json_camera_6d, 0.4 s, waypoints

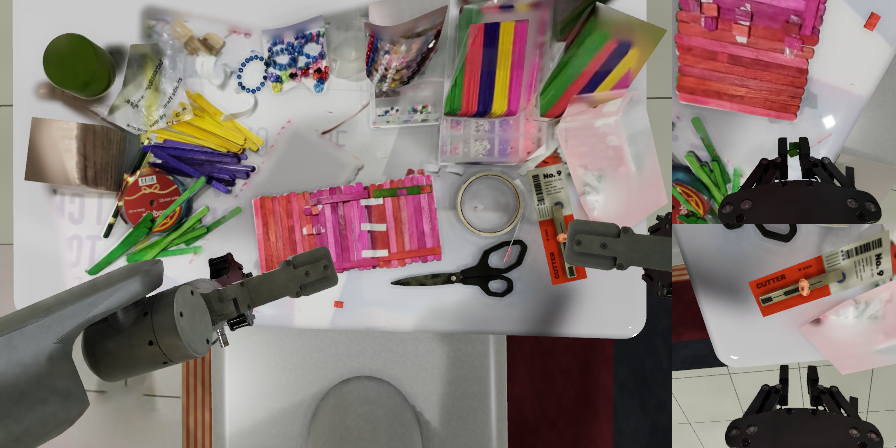R 354 34 596, 5 0 100, 13 -99 -1, 17. L -115 78 669, 13 -4 99, 31 95 0, 10. Camera 706, -4 0 -100
{"right": {"position": [0.354, 0.034, 0.596], "rotation": [-0.991, -0.129, 0.045, 0.129, -0.992, -0.010], "gripper": 0.017}, "left": {"position": [-0.115, 0.078, 0.669], "rotation": [0.942, -0.305, -0.141, 0.308, 0.951, -0.002], "gripper": 0.010}}

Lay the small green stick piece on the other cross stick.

{"right": {"position": [0.354, 0.034, 0.596], "rotation": [-0.990, -0.130, 0.046, 0.130, -0.992, -0.008], "gripper": 0.016}, "left": {"position": [0.050, 0.048, 0.661], "rotation": [0.954, -0.165, -0.252, 0.165, 0.986, -0.020], "gripper": 0.008}}
